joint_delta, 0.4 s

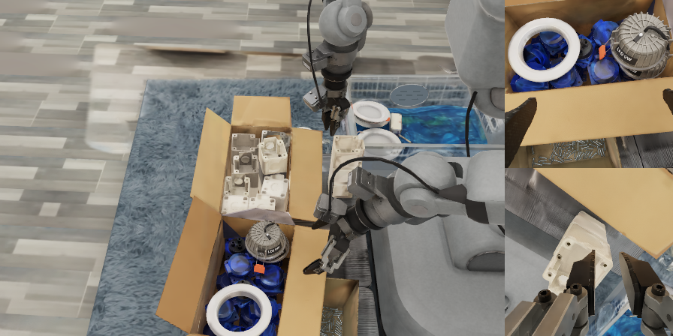R joints 12 56 -112 104 115 -16 35, 242 -165 212, -2 0 -100, 59 -81 -1, 23. L joints 97 -65 -18 -110 -24 32 -12, 296 217 245, 55 -8 -83, -15 -99 -1, 100. Camera 352 844 1160, 5 -68 -74, -100 -7 -1

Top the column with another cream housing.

R539547477459371405395501
